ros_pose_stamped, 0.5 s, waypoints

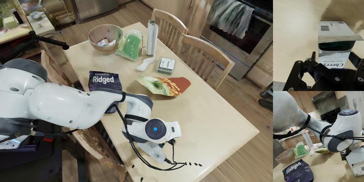R 720 -233 71, 28 21 -94, -59 81 0, 88. Camera 502 -491 915, 16 55 -82, 96 -28 0
pose: {position: {x: 0.7200, y: -0.2335, z: 0.0710}, orientation: {x: -0.306, y: 0.935, z: 0.057, w: 0.168}}
gripper: {position: 0.0877}

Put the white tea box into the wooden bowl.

pose: {position: {x: 0.7233, y: -0.2363, z: 0.0669}, orientation: {x: -0.306, y: 0.936, z: 0.053, w: 0.166}}
gripper: {position: 0.0882}
